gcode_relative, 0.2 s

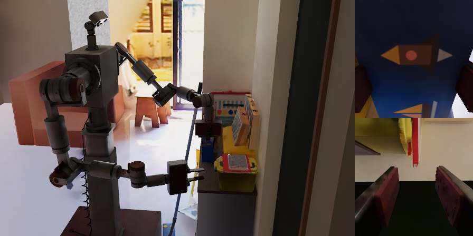R 567 -260 140, 93 37 0, -1 0 100, 34. L 588 180 86, 0 9 -100, -100 -1 0, 58. Camera 617 -1711 945, -10 93 -34, 99 11 0

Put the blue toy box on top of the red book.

T1 G91 G1 X0.0 Y0.0 Z0.0 A0.0 B0.0 C0.0 S34.3
T2 G91 G1 X-0.3 Y-0.8 Z4.5 A0.0 B0.0 C0.0 S17.4
